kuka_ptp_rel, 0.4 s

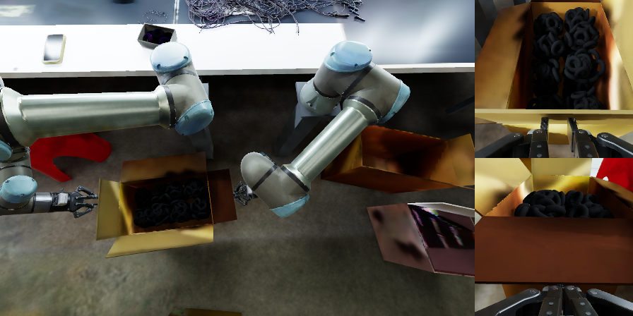R joints -138 19 94 -259 -120 -160, -329 100 253, -11 86 -49, 99 13 1, 0. L joints 200 -24 80 -109 -82 12, -343 695 378, 7 -61 -79, -99 -11 0, 24. Camera -445 103 1296, 30 -4 -95, -4 -100 3

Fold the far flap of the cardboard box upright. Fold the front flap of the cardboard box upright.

R: PTP_REL {A1 -3.52, A2 -14.51, A3 15.80, A4 7.01, A5 5.72, A6 2.06}
L: PTP_REL {A1 -1.43, A2 -0.37, A3 0.80, A4 -0.11, A5 -0.83, A6 -1.18}
L: GRIP(24.0)
